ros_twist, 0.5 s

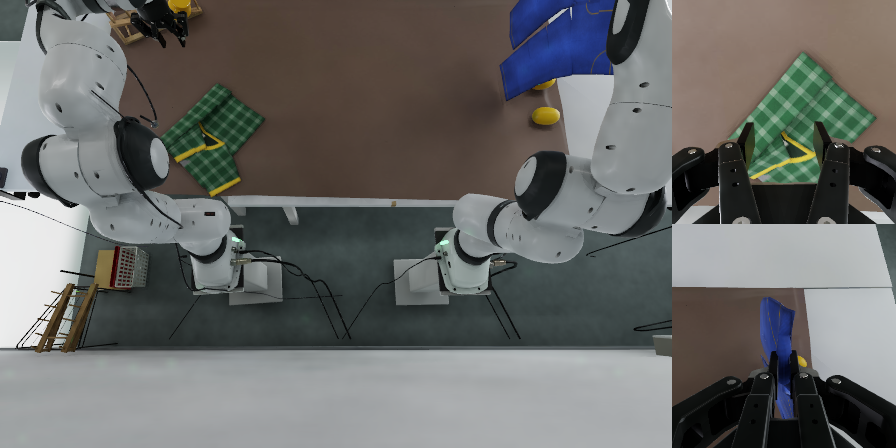R 480 -548 636, 58 -14 -80, -7 -99 12, 12. L 492 464 266, 0 0 -100, 4 -100 0, 50. Camera -237 15 1139, 25 0 -97, 1 -100 0

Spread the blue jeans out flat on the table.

right_twist: {linear: {x: 0.000, y: 0.000, z: 0.000}, angular: {x: 0.00, y: 0.00, z: 0.00}}
right_gripper: {position: 0.000}
left_twist: {linear: {x: 0.000, y: 0.000, z: 0.000}, angular: {x: 0.00, y: 0.00, z: 0.00}}
left_gripper: {position: 0.051}
